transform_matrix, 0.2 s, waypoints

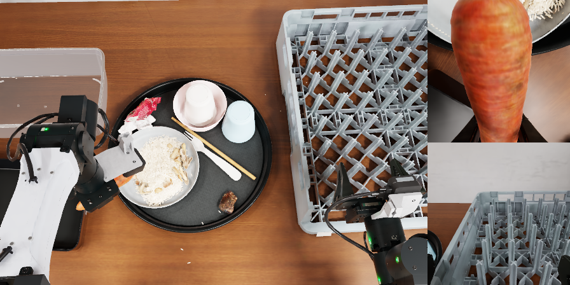R 245 -235 183, 100 7 -6, 7 -100 -4, 94. L 230 256 103, -3 1 -100, -81 -59 1, 24. Camera 24 43 888, 36 -1 -93, -2 -100 0
right matrix: 0.062 0.072 0.995 0.245 -0.031 -0.997 0.074 -0.235 0.998 -0.035 -0.059 0.183; gripper: 0.094
left matrix: 0.587 -0.809 -0.027 0.230 -0.809 -0.588 0.013 0.256 -0.026 0.014 -1.000 0.103; gripper: 0.024

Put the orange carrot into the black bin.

right matrix: 0.061 0.072 0.996 0.245 -0.031 -0.997 0.074 -0.235 0.998 -0.035 -0.059 0.183
left matrix: 0.570 -0.822 -0.004 0.231 -0.822 -0.570 0.019 0.316 -0.018 -0.008 -1.000 0.103; gripper: 0.019
